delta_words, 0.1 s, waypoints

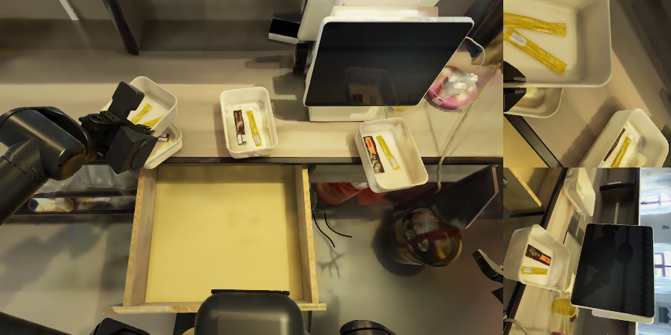R 541 658 108, -47 28 84, 87 0 49, 105. L -261 722 381, 26 81 52, 81 11 -58, 4. Camera 867, 2 93 37, 100 -2 0

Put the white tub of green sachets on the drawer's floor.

L up 10 near 5 tipaway 0 close 4
